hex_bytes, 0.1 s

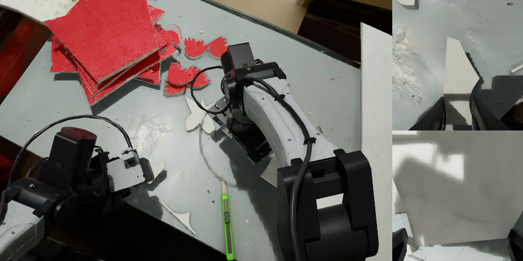R 92 772 274, 0 100 0, 64 0 -77, 98. L -128 763 183, 52 80 29, 36 11 -93, 29. Camera 800, 0 94 35, 100 0 0

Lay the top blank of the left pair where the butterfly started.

7FB8008068008008000017FD8067FE7F97FB7FEE46
